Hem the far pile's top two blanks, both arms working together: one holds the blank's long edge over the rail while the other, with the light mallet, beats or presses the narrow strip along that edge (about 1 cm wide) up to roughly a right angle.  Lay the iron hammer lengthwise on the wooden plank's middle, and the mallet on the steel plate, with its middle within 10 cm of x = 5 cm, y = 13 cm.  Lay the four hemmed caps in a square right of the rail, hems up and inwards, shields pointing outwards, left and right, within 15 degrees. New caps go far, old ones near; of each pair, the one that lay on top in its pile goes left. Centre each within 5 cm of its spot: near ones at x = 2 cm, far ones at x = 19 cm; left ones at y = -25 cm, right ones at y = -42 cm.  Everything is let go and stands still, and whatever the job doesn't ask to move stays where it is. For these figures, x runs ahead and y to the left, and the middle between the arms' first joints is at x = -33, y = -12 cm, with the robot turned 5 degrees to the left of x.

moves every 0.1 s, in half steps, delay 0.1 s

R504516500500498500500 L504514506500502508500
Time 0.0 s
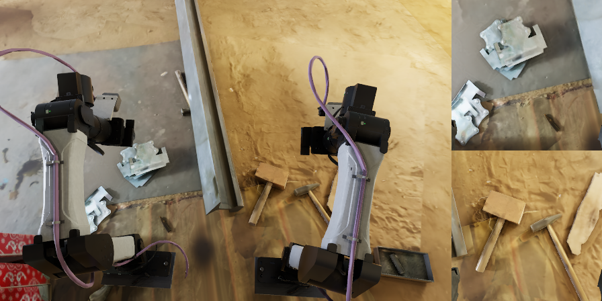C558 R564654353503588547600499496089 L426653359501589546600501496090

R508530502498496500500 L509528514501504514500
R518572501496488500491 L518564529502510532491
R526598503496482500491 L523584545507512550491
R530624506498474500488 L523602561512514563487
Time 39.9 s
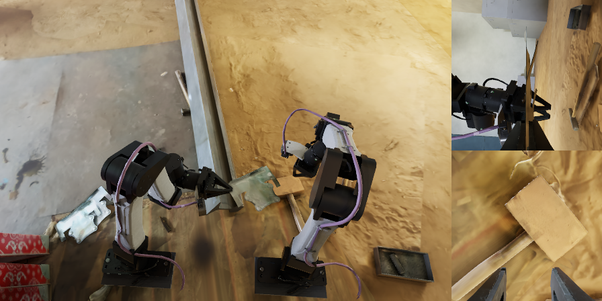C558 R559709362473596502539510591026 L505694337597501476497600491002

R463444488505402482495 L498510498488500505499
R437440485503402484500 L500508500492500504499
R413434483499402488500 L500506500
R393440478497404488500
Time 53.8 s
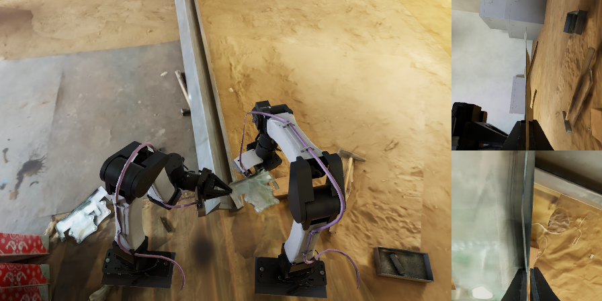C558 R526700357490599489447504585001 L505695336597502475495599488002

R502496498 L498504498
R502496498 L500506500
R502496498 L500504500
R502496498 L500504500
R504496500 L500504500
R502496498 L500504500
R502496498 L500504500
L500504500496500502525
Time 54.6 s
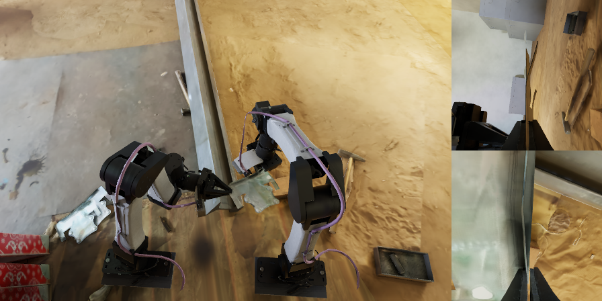C558 R526700356490599489447504585001 L505695336597502475495599487002

L500504500496500502525
L500498500504500498518
R492500508502504504499 L504486500518502493500
R490504509502506504499 L504482500522502491500
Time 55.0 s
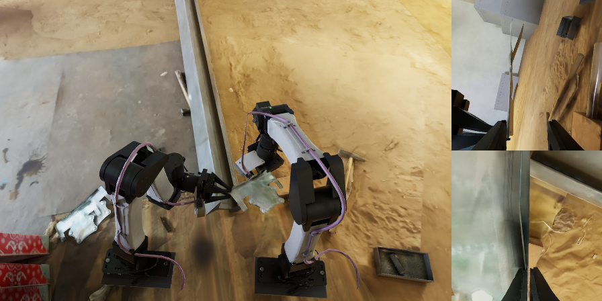C558 R528699355492599488444506582001 L504698336597503475490596476026

R490504509502506504499 L504482500522502491500
R491504511502506504499 L494484502520502491500
R493502510502506504499 L484486503516502493500
R495504510502506502499 L461490512512502495500
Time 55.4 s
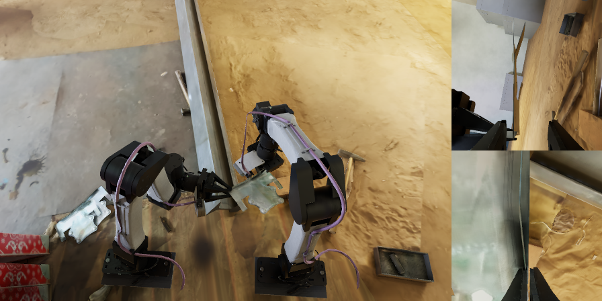C558 R527699355491599488444505583001 L504697337597503476493598480026

R497504510 L441492515508504498500
R497504510 L451502547501490510500
R499504510 L472506576495478520500
R507504516502510500499 L500518610488460533500
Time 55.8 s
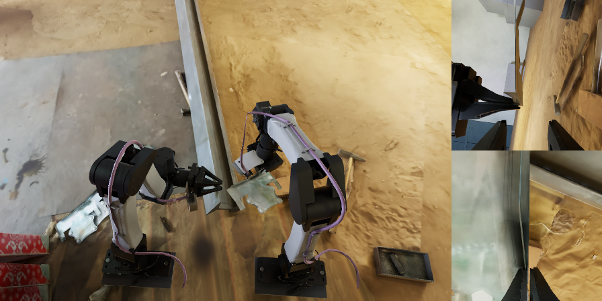C558 R527699355490599488446505584001 L497697345599504483493598482026

R515502521500518500499 L512542636474444543500
R534502540500542500499 L506556652464428546500
R551502559500562500499 L501554664464420544500
R562512573500580500499 L483552671462408538500
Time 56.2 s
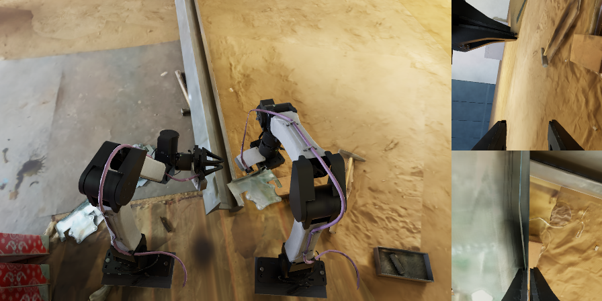C558 R530699359489599490457504590001 L498700366597522510482594472026

R562520577500588500499 L471550672462402534500
R550534571498592500499 L449548667462392530509
R540540568498594500499 L433548662465384526509
R530550566500596500499 L412556641467378522515
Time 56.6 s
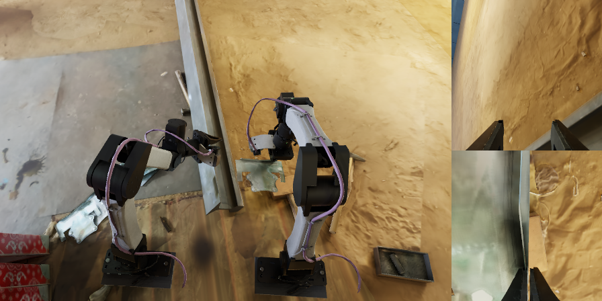C558 R540703369486599495500505600001 L494707392577544547484584447032

R528556569500598500499 L397564624471374522510
R528562575502600500499 L377572595475370521506
R530566576502600500499 L364572572483368523500
R532566578504600498499 L352570536491368527500
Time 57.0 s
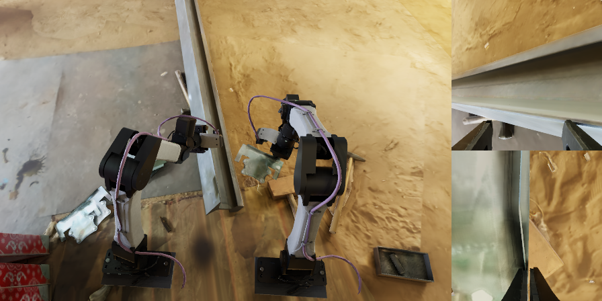C558 R545712377486599498546508589001 L479720409532562572510573432044

R533564582506602498499 L344568511500368530500
R537564582506602496499 L341556479512372539500
R539564584506602494499 L339546455521376549500
R543564582506602494499 L338534425530384566500
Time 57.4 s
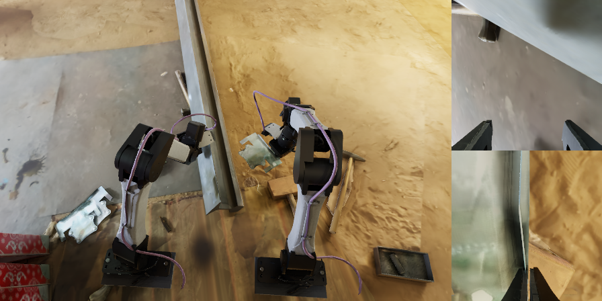C558 R548723386486599503582510557001 L461731411477564574538575447044

R542566580504604492499 L329550385525388583500
R542570572502596492499 L337576383504414578500
R540576566502586492499 L375582407493446560500
R531590546496560492499 L430528464508472532500
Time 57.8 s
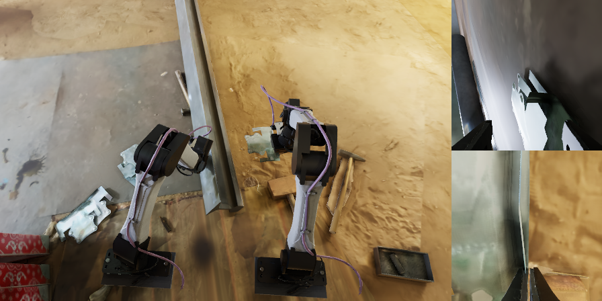C558 R552734395490599506599509513001 L440742399428542555531591471044

R526600533492536492499 L462494502519484515500
R519588523492518492499 L485484513518492507500
R517572515494508492499 L495488512514496503500
R515550513498504492499 L496490508510496503500
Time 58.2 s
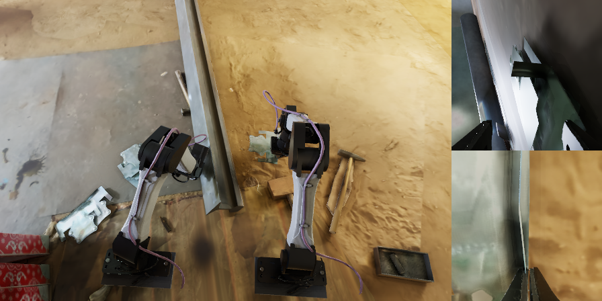C558 R554749398491600501599509493001 L434745396421534551525594475044

R515540515500502494499 L496490506508496504500
R515532513502502494499 L496492504506496504500
R515530511502500494499 L496492506506498504500
R514522507502500494499 L496492506504498504500
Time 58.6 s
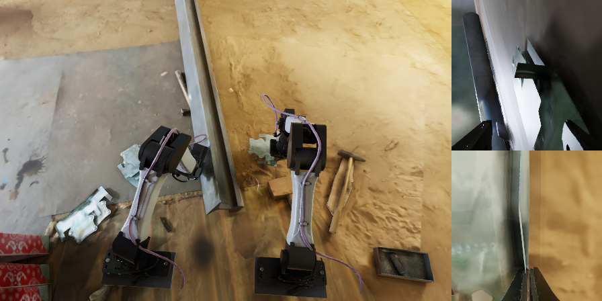C558 R554754399491600499599509491001 L434745397420533551524594477044

R515514511502500492499 L498494504
R515510511504500492525 L498496502
R515510511504500492525
R514512507502500494517
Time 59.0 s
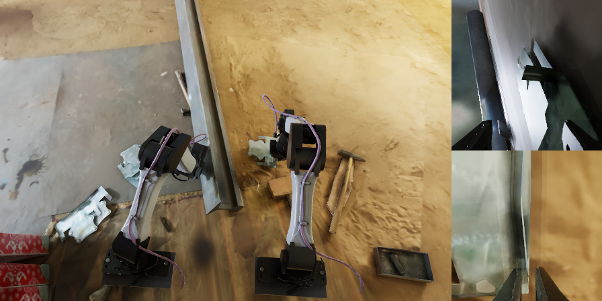C558 R554755399491600499599509491016 L433744398420531551523595479044

R514512505502500494500
R512510505502500494500
R510508503
R506494502
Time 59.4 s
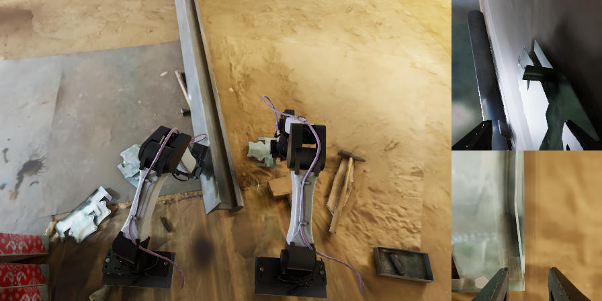C558 R555756400493600499599507491025 L433743398420531551523595479044

R504480502504498498500
R502448502508500500500
R500418502512500499500
R508380471506500500500
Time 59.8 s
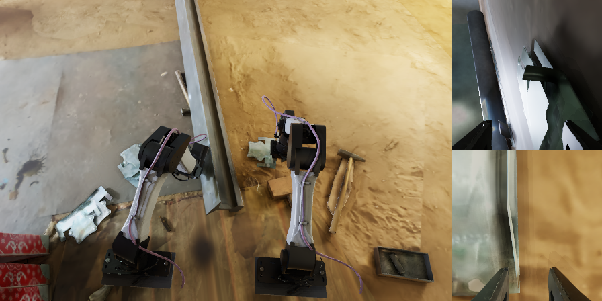C558 R556756399494600499599505491025 L433743398420531551523595479044

R515350451502498500500
R521376409512488505511
R525418370523476509511
R523462342533466512516
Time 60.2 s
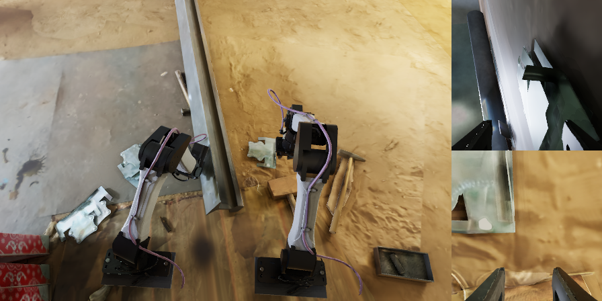C558 R559739389495600502599506492032 L433743398420531551523595479044

R522478363547460515511
R520478391561456517516
R517474409567454516511
R509472445561458511509
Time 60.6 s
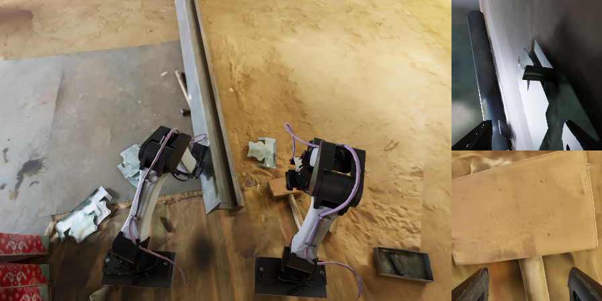C558 R564739357486598511599513504053 L433743398420531551523595479044

R500474472550462507500
R492476506538470504500
R487478517528476504500
R485480517518484505500
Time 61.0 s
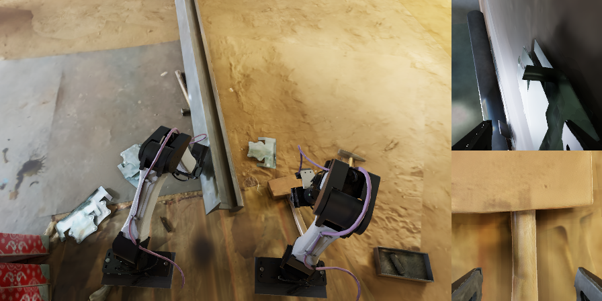C558 R567737349481595527597514518059 L433743398420531551523595479044

R485482511514488505500
R486484507512492505500
R486484507510494503500
R488486505508496504500
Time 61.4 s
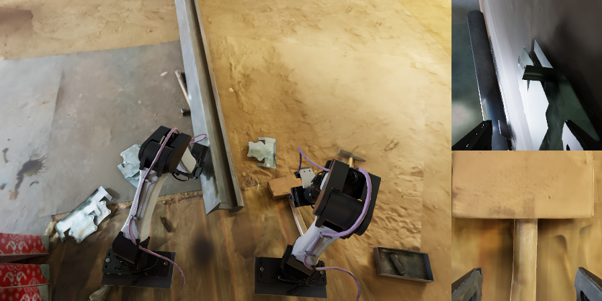C558 R566736350479593530596514523059 L433743397420531551523595479044

R492492502504498504500
R494498500
R496502498
R498502496
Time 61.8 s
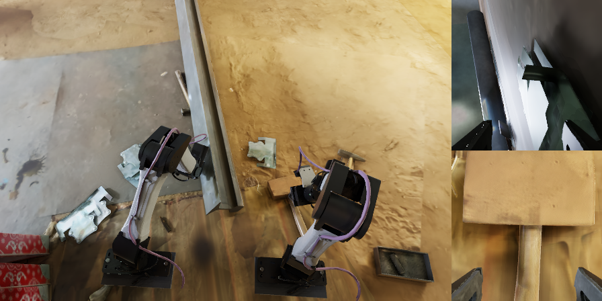C558 R565735351478592533596515525059 L433744397419531551523595479044

hold
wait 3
R498510500 L498502502
R496520500498502498500 L498502504502498498500
R492546500494504496500 L492502508
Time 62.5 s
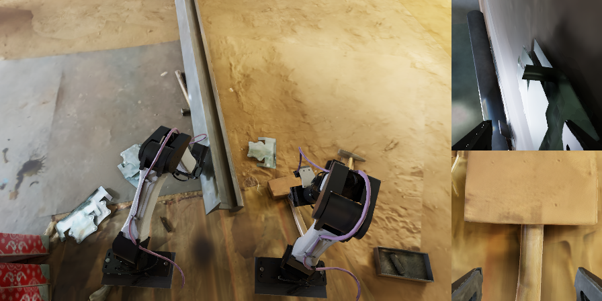C558 R565735350477592533596515525059 L433744397419531550523595479044

R488570501490504497500 L491504513504496498500
R488576505490506497495 L489504515504496498500
R495570510494506494495 L491504515504496498500
R501554520500506492494 L495502510
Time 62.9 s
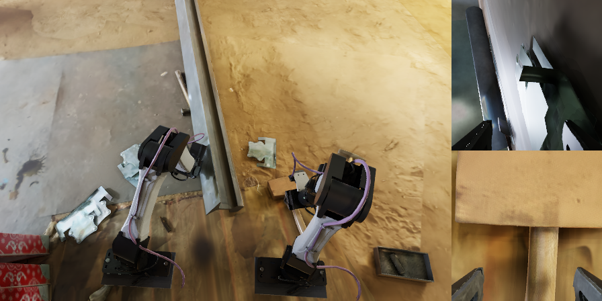C558 R562744349476593528595517524056 L431745398418531549523595479044

R501546524502506492500 L499502510
R504534528502506494495 L502500508
R504526530500506494500 L504500508
R506518530500504494500 L504498508
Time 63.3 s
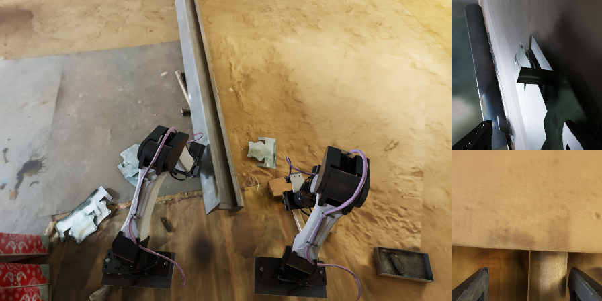C558 R560751352477593528596517523050 L430745398418531548524595479044

R505512526500504494500 L505498510
R507510516500504494500 L504498508
R506510508498504496500 L502498506
R506510504498502496460
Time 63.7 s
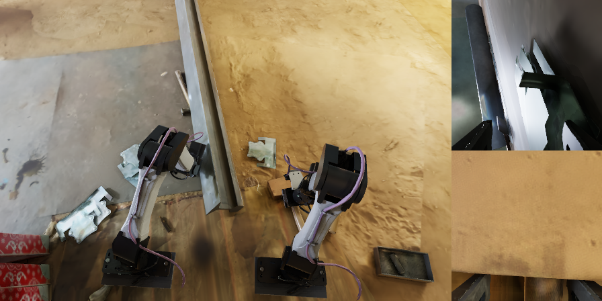C558 R560751355478593529596516523049 L430745399418531548524595480044

R506512504496502496460
R504510504498502498470
R502510500498502498475
R502510498498500498475
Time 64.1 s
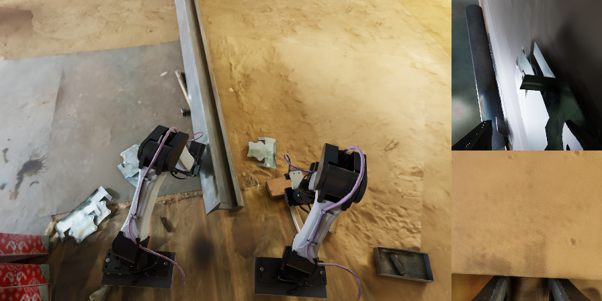C558 R561751355479593529596515522025 L430745399418531549524595481044

R502510498498500498475
R502510498
R502510498
R502496498
R502482500
R500448500
R500410502
R483384511502486498490
R467374528506472500490
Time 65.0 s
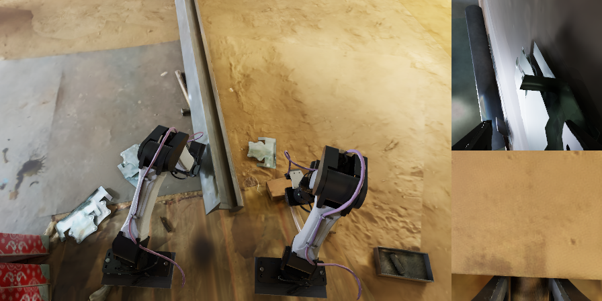C558 R561746353479594526596515522025 L430745400418531549524595480044

R446388533506448502490
R427404524502430506490
R413412519500416508490
R403410517503410510490
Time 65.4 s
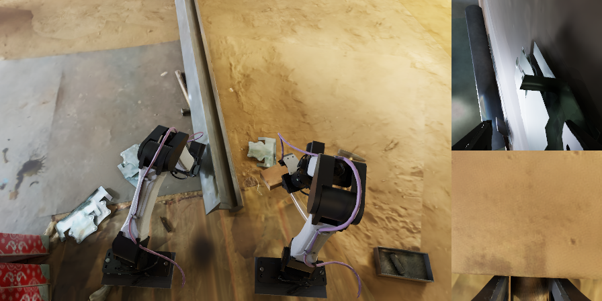C558 R554731360476594523589512544025 L430745400418531549524595480044

R399406520503406512490
R397410518503406512490
R400418512499410512490
R404422505497412514490
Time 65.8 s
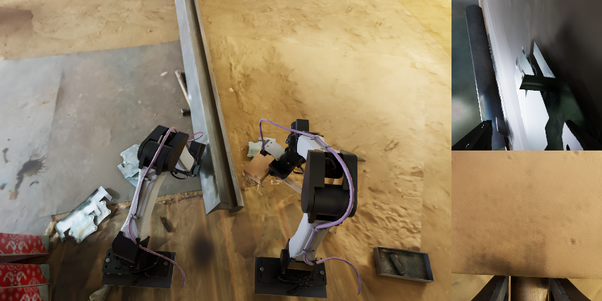C558 R540718368468594512560510580025 L430745399418531549524595480044

R426436494495430512490
R445446487495446512490
R469462476493468512490
R481472475493482510490
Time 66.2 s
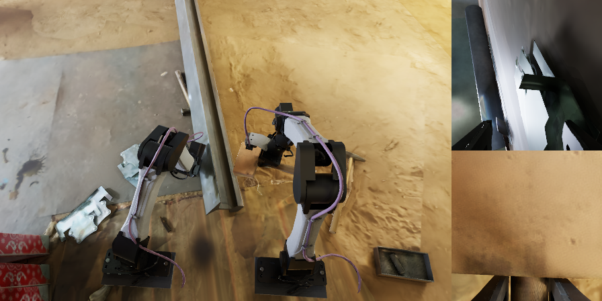C558 R530711371465594500530511595025 L430745399418531548524595480044

R485478481495490510490
R485478487497494510490
R485478491499496510490
R486478493499498512490
